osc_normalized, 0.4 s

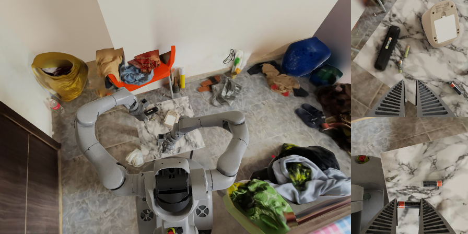R 339 55 40, 1 35 -94, 100 -5 -1, 47. L 536 186 117, 12 -12 -99, -70 -71 0, 24. Camera -164 -7 1408, 48 -3 -87, -6 -100 -1

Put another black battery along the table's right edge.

[0.002, 0.001, 0.082, 0.000, 0.000, 0.000, 0.95, 0.000, 0.000, 0.000, 0.000, 0.000, 0.000, 0.56]
